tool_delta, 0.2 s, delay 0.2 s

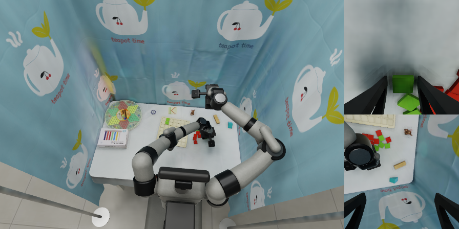R 229 896 644, 2 95 31, 5 -31 95, 89. L 270 1302 603, 0 100 0, -98 0 -18, 37. Camera 1314, 2 85 52, 100 -2 0

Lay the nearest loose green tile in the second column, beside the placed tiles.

R500500500 L501499501500500499482
